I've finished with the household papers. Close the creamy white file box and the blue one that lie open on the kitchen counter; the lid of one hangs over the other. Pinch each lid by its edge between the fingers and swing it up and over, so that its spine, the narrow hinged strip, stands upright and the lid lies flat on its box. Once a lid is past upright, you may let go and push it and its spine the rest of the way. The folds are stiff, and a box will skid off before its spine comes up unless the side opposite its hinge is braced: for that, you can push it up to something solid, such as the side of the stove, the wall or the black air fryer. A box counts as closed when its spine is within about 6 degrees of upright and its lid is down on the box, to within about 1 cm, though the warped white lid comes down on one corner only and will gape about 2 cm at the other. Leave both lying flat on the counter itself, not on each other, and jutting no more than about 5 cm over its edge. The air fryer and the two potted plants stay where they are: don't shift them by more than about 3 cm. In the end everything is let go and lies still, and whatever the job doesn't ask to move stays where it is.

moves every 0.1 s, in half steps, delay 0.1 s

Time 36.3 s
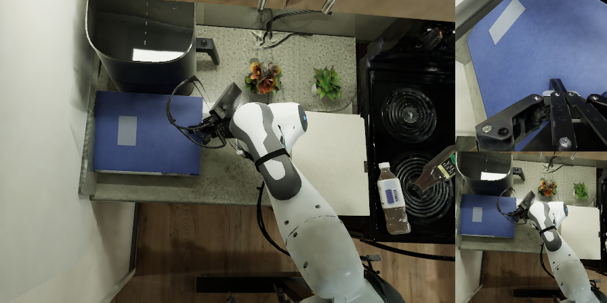C581 R489744299420560504543553574000e558646194

R484540539
R484534536
R485534533
R485532533
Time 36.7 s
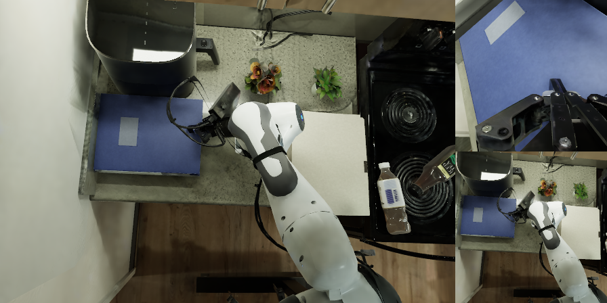C581 R488748300420560504543553573000e558649196

R485532533
R485538531
R486540528
R487540527
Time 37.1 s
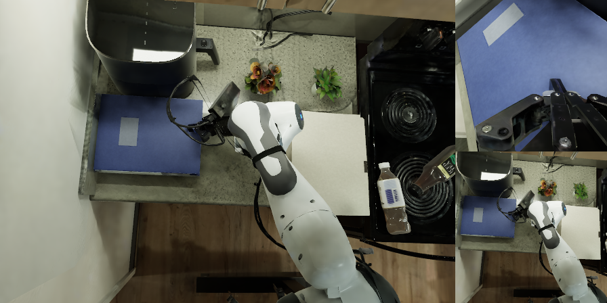C581 R488749301420560504543552574000e558650196

R488540524
R488540524
R486540522
R486538522
R486538522
R488538521
R488538521
R499492518499506498514
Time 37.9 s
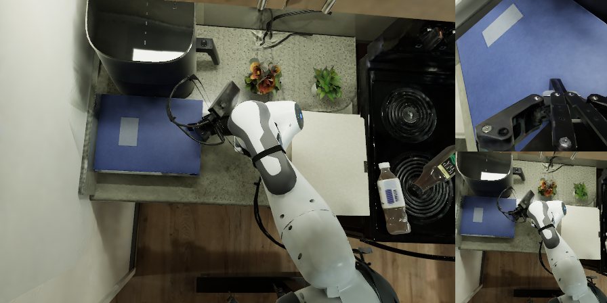C581 R488749302420560504543552574000e558651197

R509446516
R527412493499506498539
R543384467497504500530
R555374433496504501540
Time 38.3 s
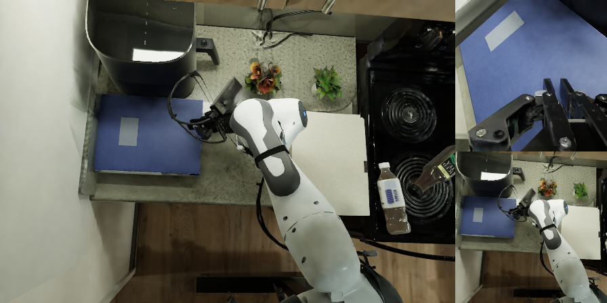C581 R490743303420560506543550575018e559646195

R561374407493504500540
R546412420493502500540
R525450440494502499540
R507482465497502500540
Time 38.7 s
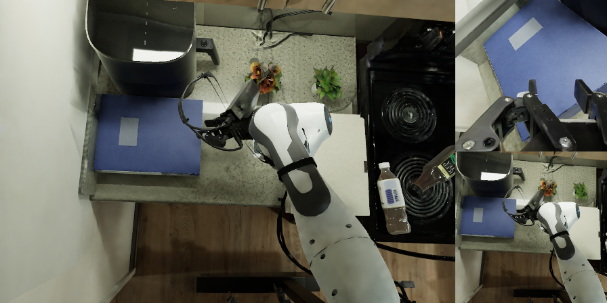C581 R498726295420560506544551574053e563631186

R497502482497500500532
R492508496498500501523
R491506504500502500514
R491500509501502502505
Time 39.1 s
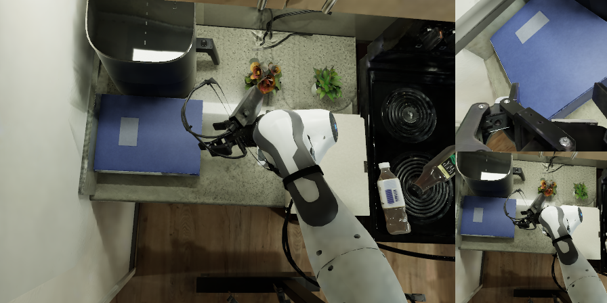C581 R500725290420560505544552573086e564627183

R491498511
R491498511
R494498512
R495498514
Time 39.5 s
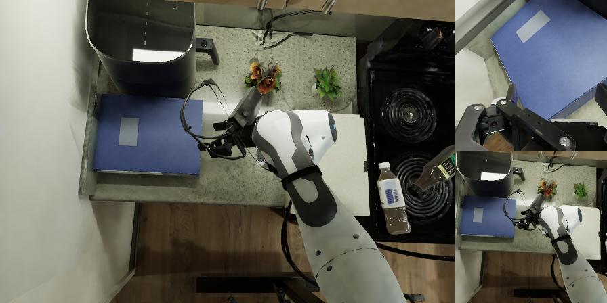C581 R499725290420560505544552573089e563627183

R497498512
R497500510
R497502507
R499504506
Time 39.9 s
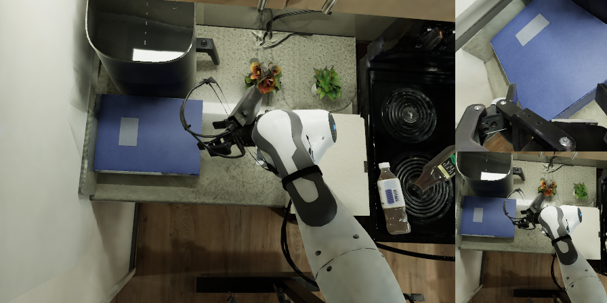C581 R499724291420560506545552573089e563627183

R498504504
R500504503
hold
hold
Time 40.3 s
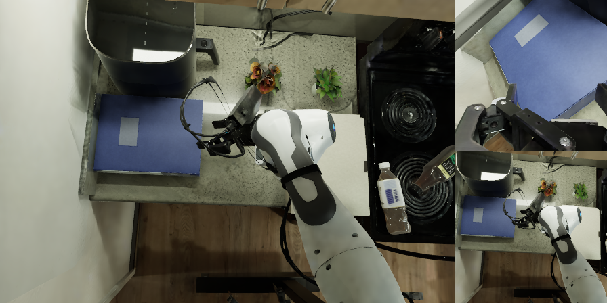C581 R499725291420560506545552573089e563627183

hold
hold
hold
hold
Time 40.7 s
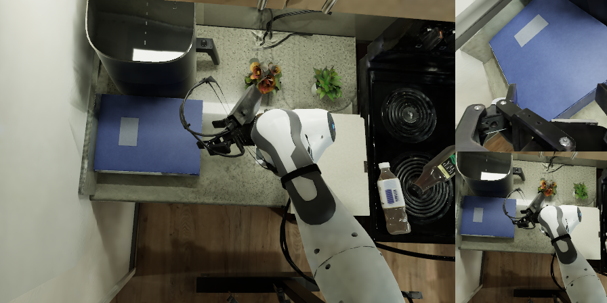C581 R499725291420560506545552573089e563627184

hold
hold
hold
hold
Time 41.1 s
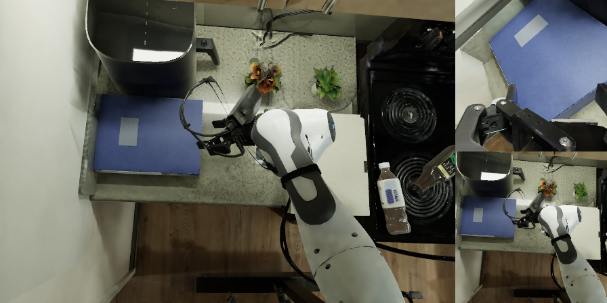C581 R499725291420560506545552573089e563627184

hold
hold
hold
hold
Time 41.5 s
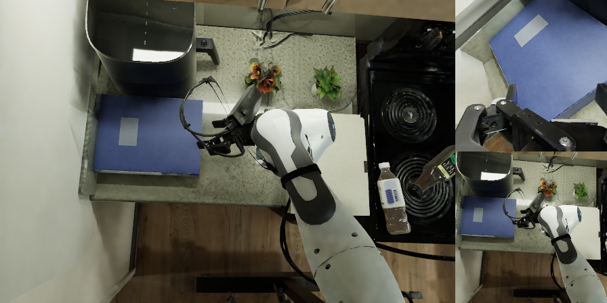C581 R499725291420560506545552573089e563627184

done
